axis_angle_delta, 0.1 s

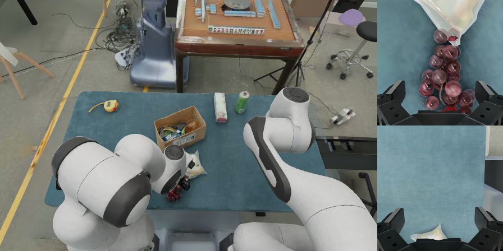R 334 -254 325, 1 -1 -100, -100 0 -1, 85. L 270 83 49, -1 1 -100, -57 -82 0, 85. Camera -86 26 1119, 54 1 -84, 5 -100 2

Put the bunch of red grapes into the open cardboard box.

left position: 0.2 -0.1 -2.2; rotation: -0.06 -0.10 0.99 0.5; gripper: 8.1
